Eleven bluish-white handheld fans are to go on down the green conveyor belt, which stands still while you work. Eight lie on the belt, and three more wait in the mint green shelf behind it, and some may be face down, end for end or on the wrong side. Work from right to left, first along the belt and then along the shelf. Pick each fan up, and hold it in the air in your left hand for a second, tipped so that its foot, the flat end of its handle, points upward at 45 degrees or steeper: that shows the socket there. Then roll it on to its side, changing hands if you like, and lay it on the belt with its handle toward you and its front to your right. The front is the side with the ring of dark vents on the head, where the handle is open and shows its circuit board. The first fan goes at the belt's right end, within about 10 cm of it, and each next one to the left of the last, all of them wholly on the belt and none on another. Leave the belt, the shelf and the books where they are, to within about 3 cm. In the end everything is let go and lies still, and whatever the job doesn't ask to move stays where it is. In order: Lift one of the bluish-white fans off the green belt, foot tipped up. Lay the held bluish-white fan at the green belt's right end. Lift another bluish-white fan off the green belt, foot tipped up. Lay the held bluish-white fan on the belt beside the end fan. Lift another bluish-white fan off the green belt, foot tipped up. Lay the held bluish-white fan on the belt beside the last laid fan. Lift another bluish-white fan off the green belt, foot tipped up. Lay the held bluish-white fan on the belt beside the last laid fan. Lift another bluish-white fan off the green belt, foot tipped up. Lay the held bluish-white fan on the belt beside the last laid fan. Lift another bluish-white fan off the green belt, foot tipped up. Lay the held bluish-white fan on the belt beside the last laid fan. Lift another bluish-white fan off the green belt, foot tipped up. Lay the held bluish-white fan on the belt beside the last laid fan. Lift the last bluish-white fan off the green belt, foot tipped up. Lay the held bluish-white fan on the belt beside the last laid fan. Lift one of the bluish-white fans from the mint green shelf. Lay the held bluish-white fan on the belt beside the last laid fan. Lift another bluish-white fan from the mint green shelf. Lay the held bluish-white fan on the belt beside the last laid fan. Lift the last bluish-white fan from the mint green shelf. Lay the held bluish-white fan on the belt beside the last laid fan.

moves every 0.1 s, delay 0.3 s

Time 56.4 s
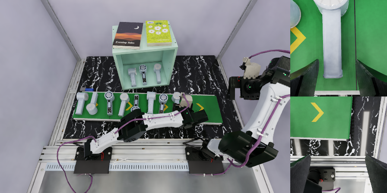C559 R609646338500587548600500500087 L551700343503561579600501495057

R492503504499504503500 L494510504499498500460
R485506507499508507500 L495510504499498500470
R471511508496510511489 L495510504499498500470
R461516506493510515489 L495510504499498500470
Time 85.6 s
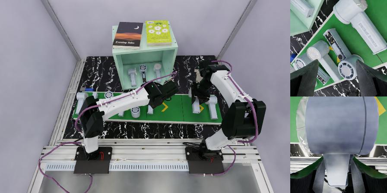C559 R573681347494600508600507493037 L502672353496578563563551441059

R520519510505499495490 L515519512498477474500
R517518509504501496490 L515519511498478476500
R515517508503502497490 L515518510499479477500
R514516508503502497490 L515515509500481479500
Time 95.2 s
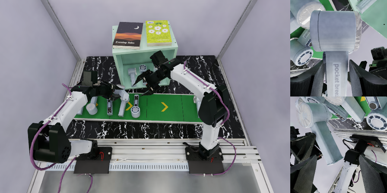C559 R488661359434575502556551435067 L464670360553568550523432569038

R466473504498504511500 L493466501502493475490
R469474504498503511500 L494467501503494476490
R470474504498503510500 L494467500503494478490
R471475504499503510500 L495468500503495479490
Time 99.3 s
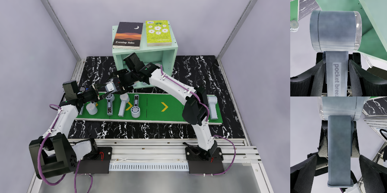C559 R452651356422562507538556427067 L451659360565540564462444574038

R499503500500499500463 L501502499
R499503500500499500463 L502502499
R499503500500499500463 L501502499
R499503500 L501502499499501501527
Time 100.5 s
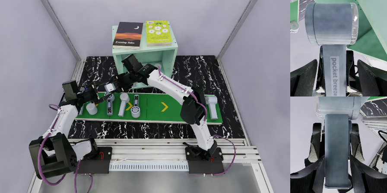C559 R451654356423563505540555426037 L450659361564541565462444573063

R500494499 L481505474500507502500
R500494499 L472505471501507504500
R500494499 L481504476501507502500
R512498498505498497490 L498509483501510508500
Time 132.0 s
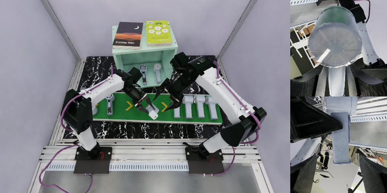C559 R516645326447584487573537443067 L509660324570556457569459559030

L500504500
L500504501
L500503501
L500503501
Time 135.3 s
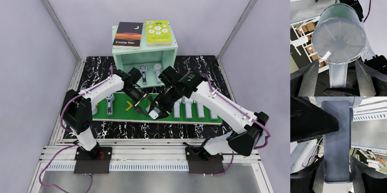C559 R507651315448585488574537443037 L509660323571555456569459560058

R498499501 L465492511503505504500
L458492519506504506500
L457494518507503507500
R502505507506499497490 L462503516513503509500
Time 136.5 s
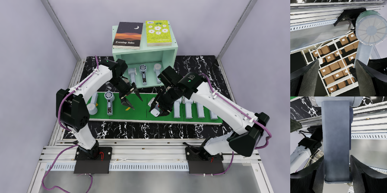C559 R510655321457590504580540455037 L489662335559576472577457548058

R515533533525494479490 L459524518530501519500
R515532533526494479490 L460522519531500519500
R515530533526494478490 L460521520531500519500
R515528533527495478490 L460519522531500519500
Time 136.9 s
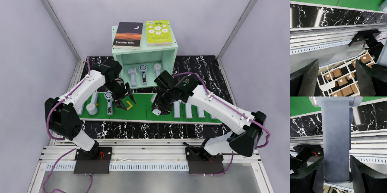C559 R513663327470593521588535468037 L479668336547588490583460537058

R515525534527495479490 L461516523531500519500
R515524535528496479490 L462514524532500519500
R515522535528496479490 L462512524532499519500
R514519534528496479490 L463510523532499519500
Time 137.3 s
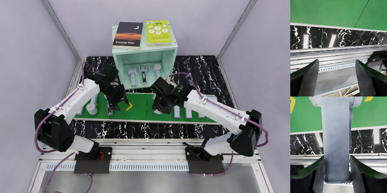C559 R516671333483591539595526481037 L469674338533594512589465528058

R513518533527496480490 L466508523531499519500
R512520527523497483490 L469506523530500518500
R512522522518498486490 L470505523528499517500
R511522517513500490490 L472504522527499516500
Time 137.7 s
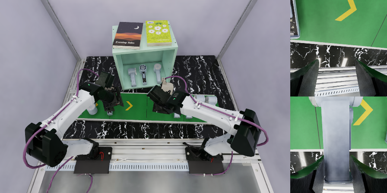C559 R519678338494583556599513492037 L460679340519592534594473521058

R509521514510501493490 L474502521526499516500
R508520511508502495490 L476500520525499515500
R508519509506502495490 L477498520524498514500
R509518509505502495490 L478497519523497513500
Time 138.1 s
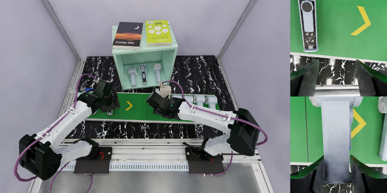C559 R521685341498576565600505497037 L453683342508586551597482515058

R509517509505502495490 L479497518521497512500
R510516509505502495490 L480496517520497511500
R511516509505502495490 L481495516519497511500
R511515509505503495490 L482495515519497510500
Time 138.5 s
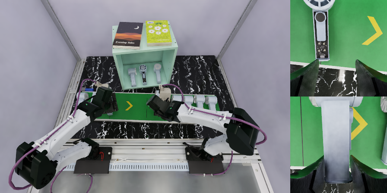C559 R522690341498575566600505498037 L448686343501577564599490511058

R511514508505503495490 L484494514518497509500
R510510508504503495490 L486492513515497507500
R512509508504503494490 L489493511512497506500
R513508507504503493490 L491495508510497505500
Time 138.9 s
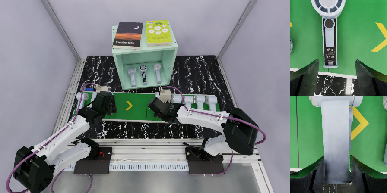C559 R522694341497575566600505498037 L445688344496570572599496510058

R515510506503503493490 L491499505508497504500
R516511505503503492490 L491500503507497504500
R515509506503503493490 L491497505507497503500
R513507507503503493490 L492495506507497503500
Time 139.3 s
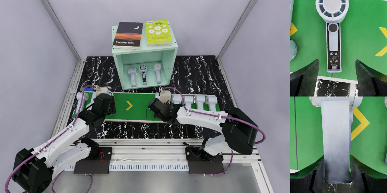C559 R523696341497575566600505499037 L443688345494565575600498509058

R512505508504503494490 L493494507507497503500
R511505508504503494490 L493494507507497503500
R511504508504503494490 L493494507507497503500
R512505508504503493490 L493494506507497503500
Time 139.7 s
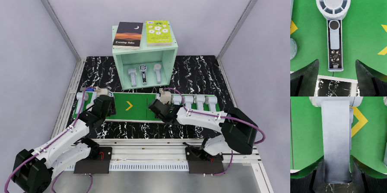C559 R523697340498576565600504499037 L443689344494565576600499509058

R512504507503503494490 L494495505506497502500
R510502506503503495490 L496495504504498501500
R506499504502502497490 L497497503
R502498502 L499499502
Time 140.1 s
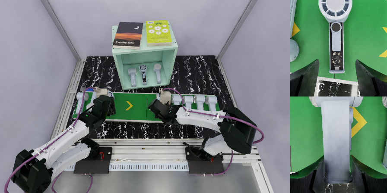C559 R524698341500575566600502498037 L442689345492563578599500510058

hold
hold
hold
hold
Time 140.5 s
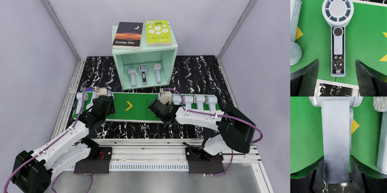C559 R527698343504573568600498496037 L442688346491560580599500511058

hold
hold
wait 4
R498499500
R498499501
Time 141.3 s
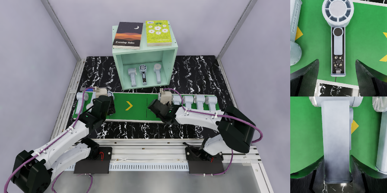C559 R527699343505573568600498496037 L441688346491560580599501511058

R498499501
R501502500 L502503503502499499500
R504507499 L504506508505499497500
R506510498500501501490 L504517508505499497500
R508514498 L503525507505499497500
R509516497 L502525505504499498500
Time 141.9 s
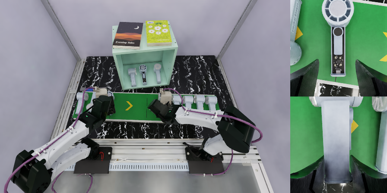C559 R527699342505573568600497496037 L442688346491560579599501511058

R508517497 L503520505504499498500
R505515498 L503512506504499498500
R504515499 L503508506504499498500
R504513499 L501507504504499498500
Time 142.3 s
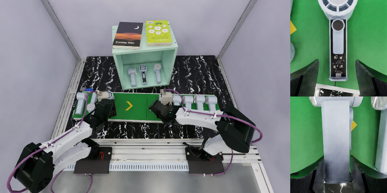C559 R528700342505573568600497495037 L441698346490561579599501511058

R504511498 L501507502503499499500
R504509498499501501522 L500506500502499499460
R504508498499501501522 L500503500501499500460
R505508497499500500521 L499501500501499499460
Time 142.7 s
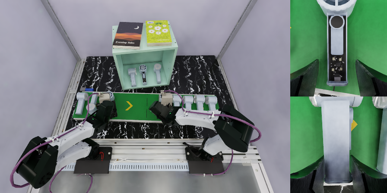C559 R528703342505573568600498495037 L442702346490561579599501511058

R506508496 L499500500501499500471
R506508496 L499500500501499500471
R505507496 L500500500501499500471
R508495492496500497500 L494491493497499503490
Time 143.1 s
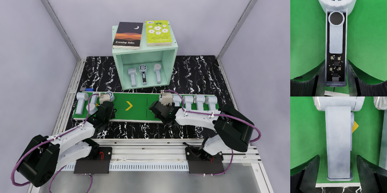C559 R528703343504573569600499495058 L441703346490561579599501511030

R513487486492500495500 L489482487493499506490
R511466484489501497500 L489461487494501510490
R505446484488502500500 L492442493497503512490
R490442489485506508500 L500442500501508515490
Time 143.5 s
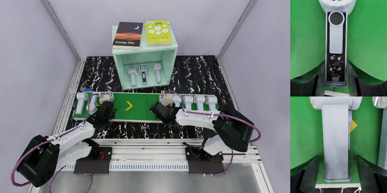C559 R529703342505573568600498494058 L441703345490562578599502511030

R484451489482508512500 L504454501503513519490
R485470486476510512507 L504472497501516524490
R486483483473510511507 L503479494499516526490
R484488483471510511508 L504475497501516525490
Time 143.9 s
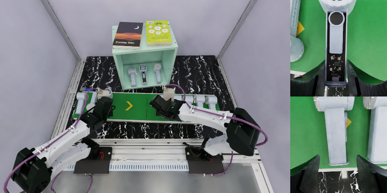C559 R528690341505578562600500492058 L441690344489563577599510506030

R483487482471510512500 L506469500503516524490
R481482483472511513500 L506469501503516524490
R479479483472511513500 L506469500503515524490
R479477483472511513500 L506470500503515525490
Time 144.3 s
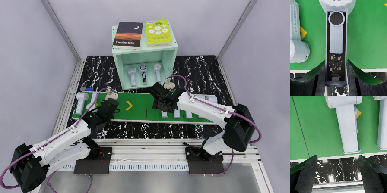C559 R523684341501590545598509480066 L444687340491564576594531486030

R479477483471510513500 L506470499503515525490
R480476482471511513500 L506470499503515525490
R479474482471511513500 L506469500503515524490
R478473481471511514500 L506469500503515524490
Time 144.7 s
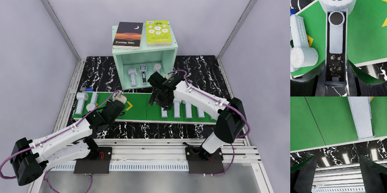C559 R517679342493597524593515467067 L448683339492564577581549468030

R478471482471511514500 L507469500503515524490
R478471482471511514500 L507469499503516525490
R477469483471511514500 L508469499503516525490
R477469482471511514500 L508469499504516525490
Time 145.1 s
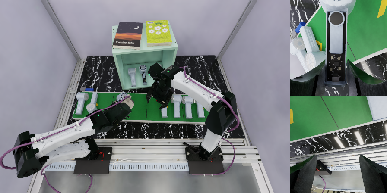C559 R511674342482598504587518454067 L452679337493563577562563454030

R476467483470511514500 L508468499504516525490
R476466484470511514500 L508468499504516525490
R476465485470511515500 L508468499503516525490
R476465485470511515500 L508468500504516526490
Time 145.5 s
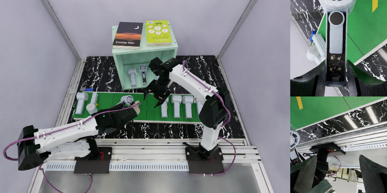C559 R505668341470594486579517441067 L456675335494564577537573443030

R476463485470512515500 L508468499503516526490
R474461488471512516500 L508469499504516526490
R473461490471511516500 L508468499503517526490
R474463492473510516500 L509468500504517526490
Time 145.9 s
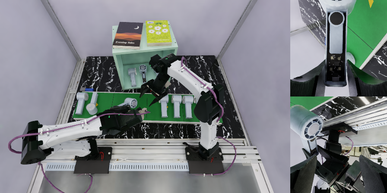C559 R499663341457585471571512430067 L461670334495564577510577437030

R476465494475509515500 L509467500503517526490
R481473492481507512500 L510467500504517527490
R485479492486505509500 L510467499503518527490
R489485490490503506500 L510468499503518527490
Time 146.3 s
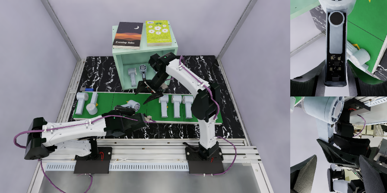C559 R492657341444572460562506422067 L465666332495565576482574436030

R492490487492500503500 L509469500503517525490
R495490486493500503500 L505472501504513520490
R495488487494499503500 L504474501505511518490
R495488487494499503500 L503476501505509516490
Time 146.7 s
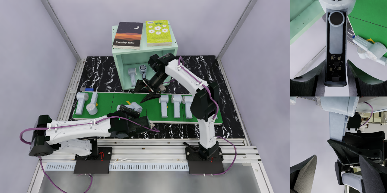C559 R489655341438566458558502418067 L470661331495565576456566439030

R495485487494499503500 L504476501505509515490
R495485487494499503500 L504476502505508512490
R495485487494499503500 L504477502505506509490
R496486488495499503500 L504477502506504506490
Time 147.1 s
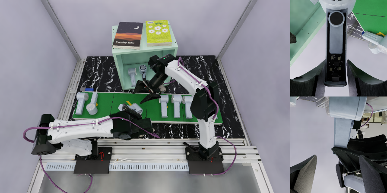C559 R489656341438566457557501418067 L473659330494566575441558444030

R498487491496500503500 L505479502506503504490
R500489495497500502500 L503481502506503504490
R501492497 L501482503506502503490
R501494499 L499482503506502503490
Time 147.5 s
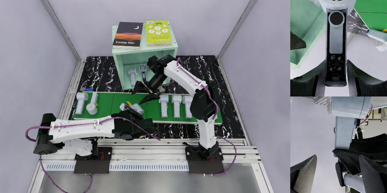C559 R488655339438564455558499419067 L475657330494566575436555447030

R501495500 L499482503506501503490
R501495501 L498482502506501503490
R501497501 L498482502506501503490
R501497501 L498484502506501502490
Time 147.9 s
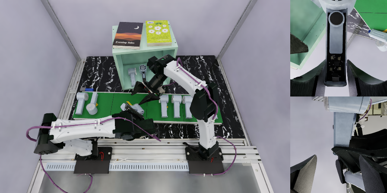C559 R488654338437562453558497419067 L476657330495566575434555448030

R501498501 L498489502504500502490
L498494502502500502490
L499497501
hold
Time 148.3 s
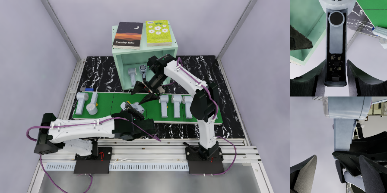C559 R488653338437562453558498419067 L476653330495563578433556450030

hold
hold
hold
hold
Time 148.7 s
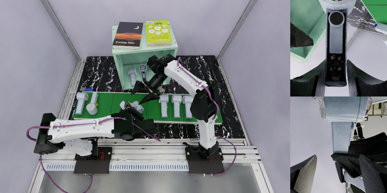C559 R488652338437562453558498419067 L475652330494561579433556452030

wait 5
R493503499501502501500
R486506498501504502500
R482511492500504502500
R478517485499503501500
R477520484
R479520487
R483518491499501500500
R486515493
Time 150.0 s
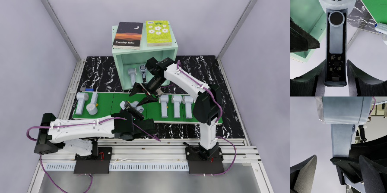C559 R484654335435561455556500417067 L475652330494561579432556452030

R489513494
R492513493498500499500
R496511493498500498460
R498510493498499498460
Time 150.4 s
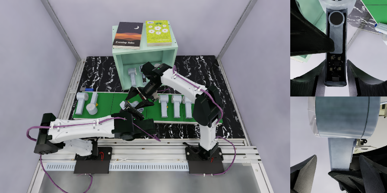C559 R480658332435561455556500417067 L475652330494561579432556452030

R499510494498500498460
R499509497499500499463 L501502499
R499509497499500499463 L501502499
R499509497499500499463 L501501499
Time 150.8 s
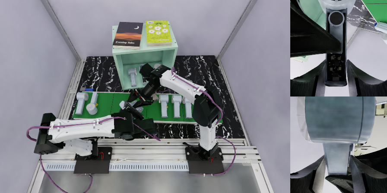C559 R479658330435561454557499418038 L475652331493561579432555451030

R499509497 L501501499500500499529
R499509497 L501501499500500499529
R498507498 L501500500501500499528
R498502499
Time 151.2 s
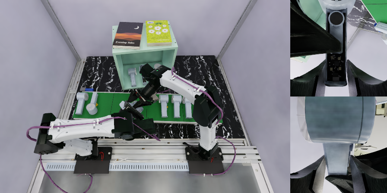C559 R479659330435560454557498418038 L475652331493562578432555451030

R498498501
R499498501
R499498501
R499498501 L499500491501497500500
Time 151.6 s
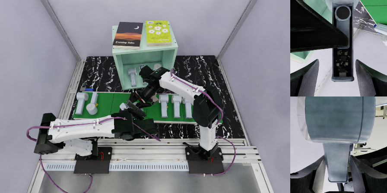C559 R479661329436562454557498418038 L476652330494562578433555451058

R500498500 L499501481500495500500
R500498500 L503501472499492497500
R500498500 L505499469497489494500
R506503501503496497490 L493498486497484487500
